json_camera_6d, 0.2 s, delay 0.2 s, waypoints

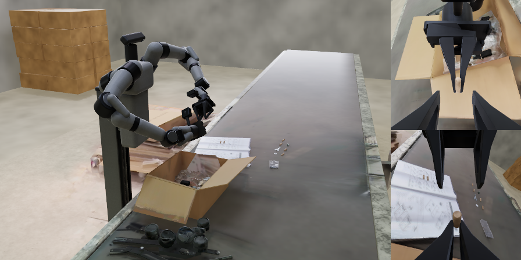R 37 -4 1798, 49 -12 86, 79 -35 -50, 6. L 33 -56 1821, -8 75 -66, -79 35 50, 35. Camera 839, 0 -94 -34
{"right": {"position": [0.037, -0.004, 1.798], "rotation": [-0.364, -0.928, 0.078, 0.792, -0.352, -0.498], "gripper": 0.006}, "left": {"position": [0.033, -0.056, 1.821], "rotation": [-0.606, -0.560, -0.564, -0.791, 0.351, 0.502], "gripper": 0.035}}

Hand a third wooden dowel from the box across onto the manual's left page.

{"right": {"position": [0.038, -0.004, 1.799], "rotation": [-0.357, -0.931, 0.079, 0.796, -0.347, -0.496], "gripper": 0.000}, "left": {"position": [0.033, -0.053, 1.822], "rotation": [-0.598, -0.555, -0.578, -0.797, 0.341, 0.498], "gripper": 0.036}}
